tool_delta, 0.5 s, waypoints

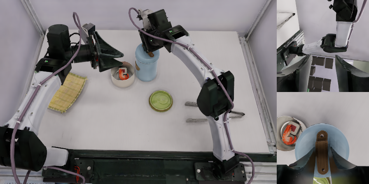R 36 749 662, -37 70 61, 86 0 51, 21. L -71 589 478, 93 18 33, 18 -98 1, 40. Camera 945, 0 87 50, 100 0 0

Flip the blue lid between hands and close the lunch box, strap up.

R482499503500493501479 L500500500500500500501
